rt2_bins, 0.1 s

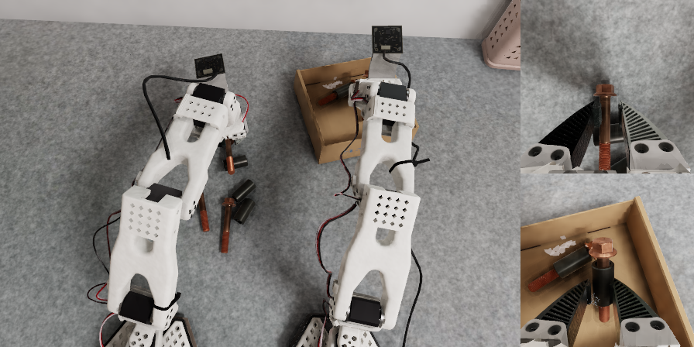R 357 -191 43, 57 -10 -82, -6 -100 7, 17. L 284 28 33, 19 -6 -98, 20 -97 10, 16. Camera -2 -6 557, 40 -2 -92, 1 -100 2

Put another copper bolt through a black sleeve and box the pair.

0 129 128 128 128 127 128 255 128 128 126 128 130 128 220
